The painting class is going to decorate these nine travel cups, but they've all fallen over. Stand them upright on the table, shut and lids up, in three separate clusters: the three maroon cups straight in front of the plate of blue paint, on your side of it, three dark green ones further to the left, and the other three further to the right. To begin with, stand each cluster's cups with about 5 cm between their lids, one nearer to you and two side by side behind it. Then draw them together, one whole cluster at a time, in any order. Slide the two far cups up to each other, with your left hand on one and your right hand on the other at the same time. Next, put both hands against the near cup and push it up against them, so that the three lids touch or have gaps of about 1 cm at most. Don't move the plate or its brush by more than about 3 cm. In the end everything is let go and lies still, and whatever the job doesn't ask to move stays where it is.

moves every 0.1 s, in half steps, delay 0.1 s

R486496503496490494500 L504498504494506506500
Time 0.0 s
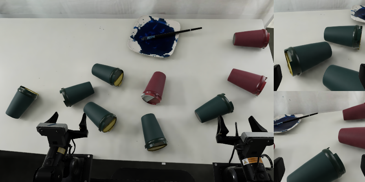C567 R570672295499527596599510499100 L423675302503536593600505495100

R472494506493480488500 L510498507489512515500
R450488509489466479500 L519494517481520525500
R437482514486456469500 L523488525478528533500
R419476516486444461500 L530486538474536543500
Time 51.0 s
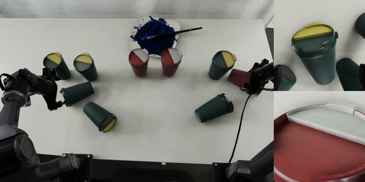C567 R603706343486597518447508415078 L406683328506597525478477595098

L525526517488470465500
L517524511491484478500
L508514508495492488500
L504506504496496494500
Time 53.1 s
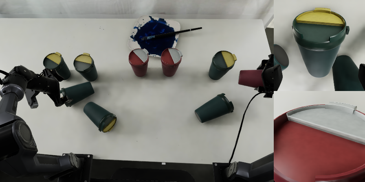C567 R610692339500595530486530406078 L410686331523595522455491589098

R491416488527430442490
R459414490529428446490
R432414494529426448490
R400416496532426456490
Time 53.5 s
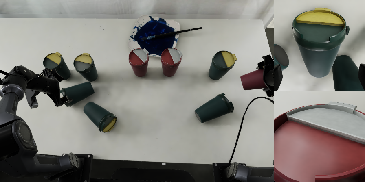C567 R606681336510589544532539414078 L410686331523595522455491589098

R378420495534428462490
R363428493535432472490
R357436494535436480490
R355444492535440486490
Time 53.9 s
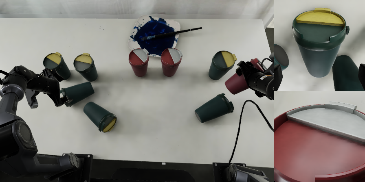C567 R585672334503581559570540441078 L410686331523595522455491589098

R353448492536442492490
R351450494538446494490
R351454494538448498490
R350460502542452498490
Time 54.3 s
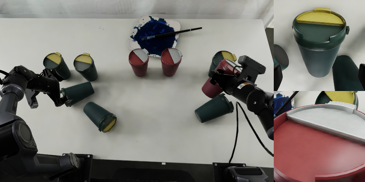C567 R559668331483572567586544475078 L410686331523595522455491589098

R352464508542454498490
R355476522546462493490
R358492534545468487490
R366516541547478479490
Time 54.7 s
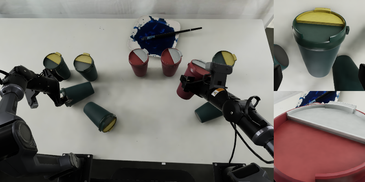C567 R533667331464559572590543509078 L410686331523595522455491589098

R374532545550486471490
R398550540550496465490
R414558537552500463490
R433552528548502469490
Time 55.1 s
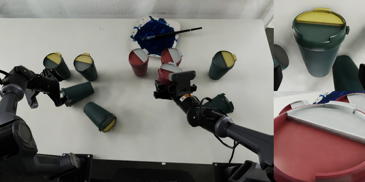C567 R512679335465550579593523527078 L410686331523595522455491589098

R447546521545502474490
R463532516537500484490
R473526514530500490490
R483512513522500499490
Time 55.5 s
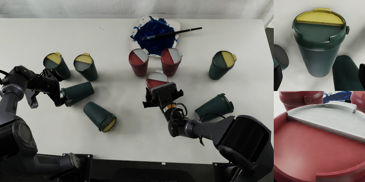C567 R504693336472542586595501530078 L410686331523595522455491589098

R484506509516498503490
R490504505508498504490
R492502502
R494502500
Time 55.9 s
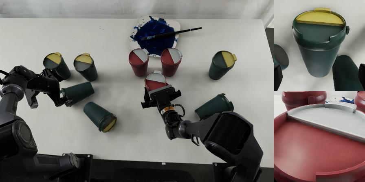C567 R502694338472534590595499530078 L410686331523595522455491589098

R494502500
R494502500
R496502500
hold
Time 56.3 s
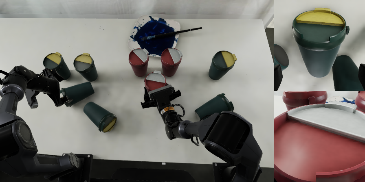C567 R502694338472533590595499530078 L410686331523595522455491589098

hold
hold
hold
R500502500500500500523 L506522506
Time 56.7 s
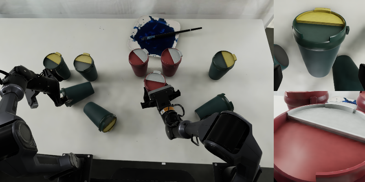C567 R502694338471533590595499531078 L410686331523595522455491589098

R500502498500500500523 L513546513502502500500
R500500498500500500517 L517566517
R500490500 L521576517
R505484488 L521570513
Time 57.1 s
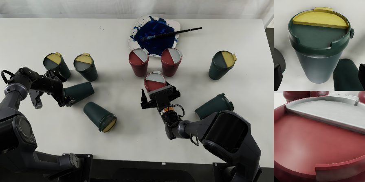C567 R502696338471535589595499531099 L412692333524595521455492589098

R509480475 L519564511
R519474449496502502500 L514554507
R532468428490502505500 L512546505
R542486422464504510500 L508536502
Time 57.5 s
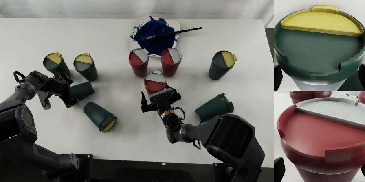C567 R502694332470536588595501532099 L414702335524595522455491589098

R546512423443502515500 L508528500498502502500
R542522434427502524500 L506518498
R543524442421504528500 L504512496
R550504453422514536500 L502508496
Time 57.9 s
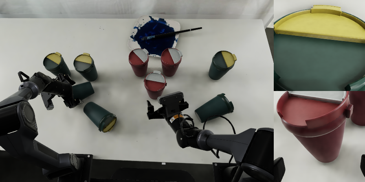C567 R508694321466557575594519528099 L415705336524595521455492589098

R554488459426518538500 L502506496
R568464470432528540500 L502506498500502502492
R581448484436536542500 L502506498500502502492
R602440492438550535500 L502506496500502502490
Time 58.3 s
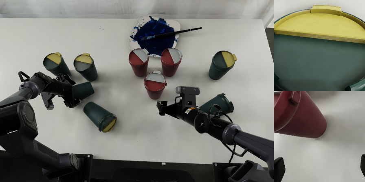C567 R519692316459576551589546502099 L415706336524595521455492589094

R616442496440552529500 L502504496500502500494
R624450497439558519500 L502502496500502500471
R630460495439560511500 L500500498500502500473
R632474493438560499500 L500500500500500500482
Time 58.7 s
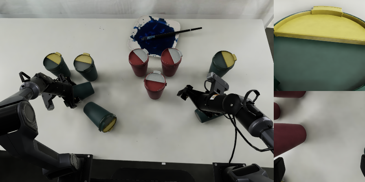C567 R538684317461585535574552458099 L415706335524595521456491589078

R634484489438560493500 L500500500500500500483
R621500485439554491500 L500500500500500500483
R609510480443550489500
R575524480452536493500
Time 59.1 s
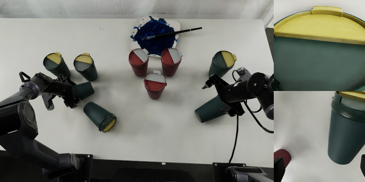C567 R559681316473595517554530422099 L415706335524595521456491589078

R551534483460526494500
R525526489474514497500
R510512493486506501500
R504502496
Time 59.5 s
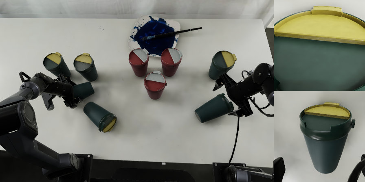C567 R567686314477597501543511410099 L415706335524595521456491589078

hold
hold
hold
hold
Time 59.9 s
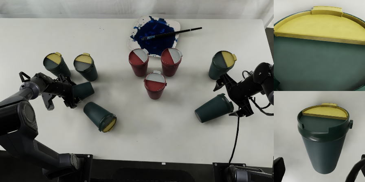C567 R568686314477597500542510410099 L415706335524595521456491589078

hold
hold
L494484498504502504490
L488466495506504508490
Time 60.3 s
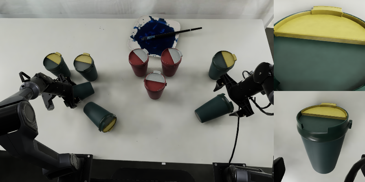C567 R568686314477597500543510410099 L415706335524595521456491589078

L473456487517510521490
L459446484528516535490
L451452481541528552490
L445458485547534561490
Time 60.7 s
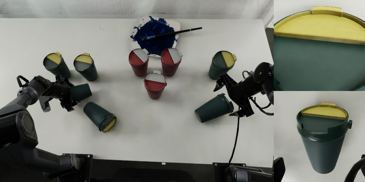C567 R568686314477597500543510410099 L413702331515595527464480591078

L447460491550542569490
L454458501550544571490
L463456516546548576490
L468454530542550578490
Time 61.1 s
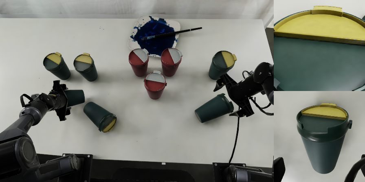C567 R568686314477597500543510410099 L405699327492588547496452588078

L478458543532546574490
L484464541519534559490
L484470545512530563490
L490482537504530572490
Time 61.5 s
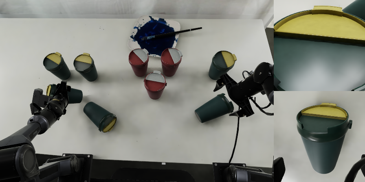C567 R568686314477597500543510410099 L403696331478574563536446576078

L496484532499534582490
L497476522499534584490
L499472512501532584490
L502474504504530576490
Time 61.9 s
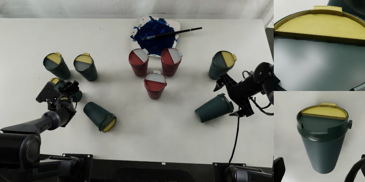C567 R568686314477597500543510410099 L404696335462563568569470566078

L506474504508528568490
L510484505511522549490
L515492511514520535490
L513498513513514519490
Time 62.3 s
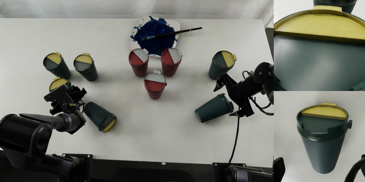C567 R568686314477597500543510410099 L405696334454549574584498554078

L511502511512508507490
L509502510508504502490
L506500508506502500490
L506502504
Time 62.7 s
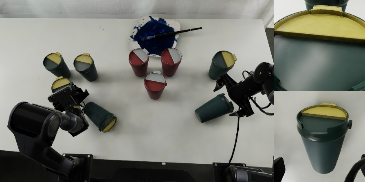C567 R568686314477597500543510410099 L405696335454543578586501551078

L504500504
L504500504
L504500504
L504502502
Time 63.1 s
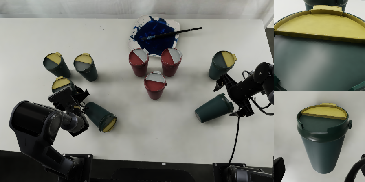C567 R568686314477597500543510410099 L405696335454542578586501550078

hold
hold
hold
hold
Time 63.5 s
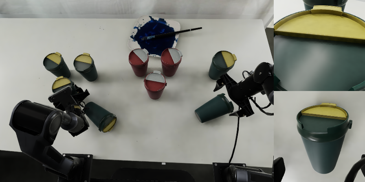C567 R568686314477597500543510410099 L406696335454542579587500550078

R492524500 L502500500500500500522
R486546499 L502500500500500500522
R480568497498500500500 L500500500500500500516
R478578497 L498498498
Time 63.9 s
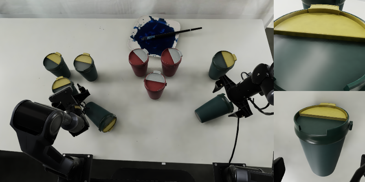C567 R567689314477597499543509410099 L406696335455542579587500549098

R478572497 L503492488
R482564497 L509486477
R484554495 L518476461498498496500
R486546495 L523472447494496492500
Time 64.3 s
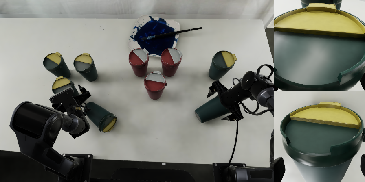C567 R565700313477597498543508410099 L408695333456542579587500549098

R490536495 L537492440481502475500
R492528494 L549514437468508460500
R494518494 L575518450465526450500
R494512494 L600510462467544448500
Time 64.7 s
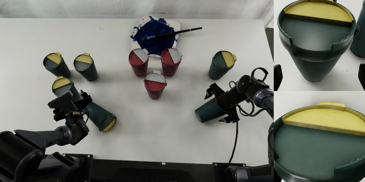C567 R564705313477597498543508410099 L415693325465556575588491547098

R494508494 L607480476478562463500
R496506494 L610452488491576478500
R496504494498500500492 L588434499504584502500
R498502498498500500492 L568428504511584519500
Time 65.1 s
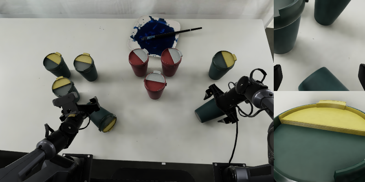C567 R563706313477597498543509410098 L431692320502569572596478519098

R500502498498500500490 L544436504514582537500
R500500500500500500494 L530444502515578549500
R500500500500500500471 L518456501511574557500
R500500500500500500473 L512462499509572560500
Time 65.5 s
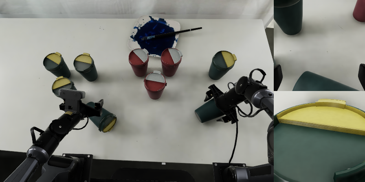C567 R563706313477597498543508410082 L438684320521568570597496475098

R500500500500500500484 L508470498505572560500
R500500500500500500484 L506476496503572560500
R500500500500500500484 L508482494499572558500
L509488489495572556500
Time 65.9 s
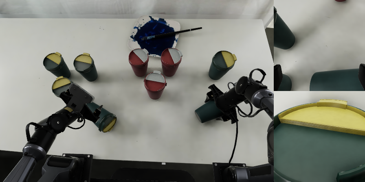C567 R563706313477597498543508410077 L439681319525574562575526439098

L511492487491574553500
L513496483487576551500
L515498479485578549500
L515498477483578547500
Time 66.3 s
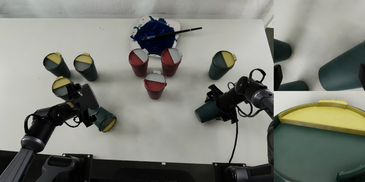C567 R563706313477597498543508410077 L440680316524584548535539415098

L513498475479578547500
L511498473476578545500
L508500471474576543500
L506500472472576544500
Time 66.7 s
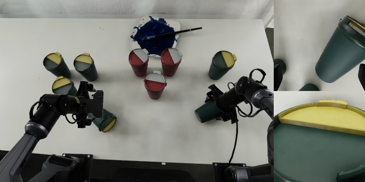C567 R563706313477597498543508410077 L442681312517595527487530405098

L505504474474570539500
L503508476474564535500
L499518478477550527500
L497526482479538521500
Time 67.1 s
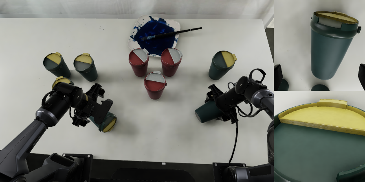C567 R563706313477597498543508410077 L443683309503599510448510415098

L499518490487522513500
L500506494492512506500
L500498498498506502500
L500494500
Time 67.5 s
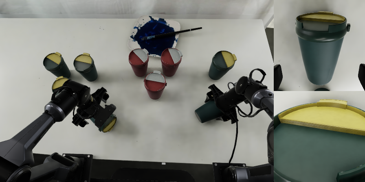C567 R563706313477597498543508410077 L443686307497600503438500421098

L502494500
L502494498
L502494500
L500496500
hold
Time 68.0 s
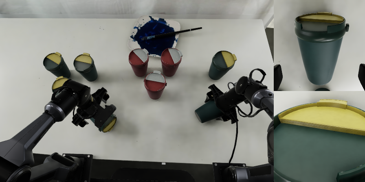C567 R563706313477597498543508410077 L443686307496600503437500422098

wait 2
R504484504502498500490
R508468506504498498490
R527448517515490487490
R546428530529482478490
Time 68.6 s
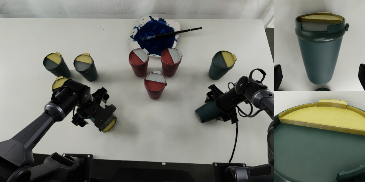C567 R563705312477597498544508411077 L443686307496600503437500422098

R571426548544474464490
R585430557554470455490
R596438569561466447490
R602440576565464442490
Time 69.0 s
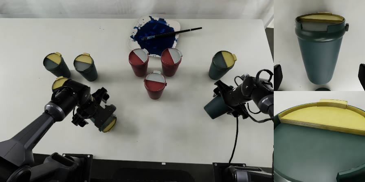C567 R572696318494599515558516420077 L443686307496600503437500422098

R613446580567466440490
R623446583567468440490
R625450589567472444490
R623452591565474448490
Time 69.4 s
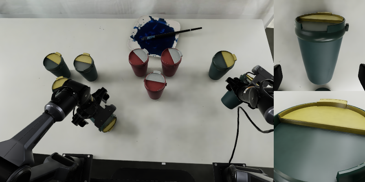C567 R590692328516587546575519437077 L443686307496600503437500422098

R606458598561468453490
R588464603557460453490
R556466607554450455490
R530466607552444455490
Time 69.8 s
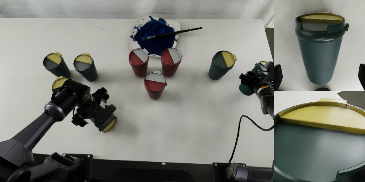C567 R607690342525565572588516456077 L443686307496600503437500422098

R509472596548448461490
R501476586546452463490
R498488564539464472490
R499498548533474478490
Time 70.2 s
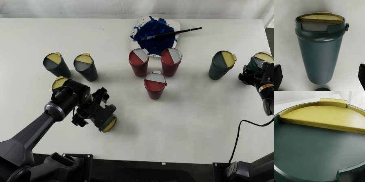C567 R608693354512546588598506483077 L443686307496600503437500422098

R502498532525484485490
R505500520517492489490
R507498512510496493490
R506498508504500496490
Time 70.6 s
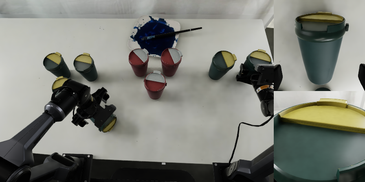C567 R607695358506535593600500493078 L443686307496600503437500422098

R508498506
R506498506
R508496506
R508496506
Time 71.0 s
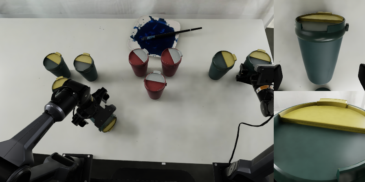C567 R607695358506534594600500493078 L443686307496600503437500422098

R508498504
R504498504
R502498502
R502498502
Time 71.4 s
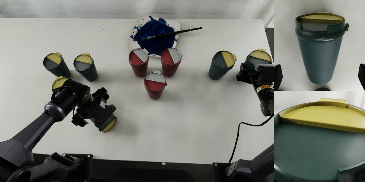C567 R608695359507534594600499493078 L443686307496600503437500422098

hold
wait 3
R500498500502500500524 L500524502
R500498500502500500523 L500548506
R500498498502500500517 L498572506
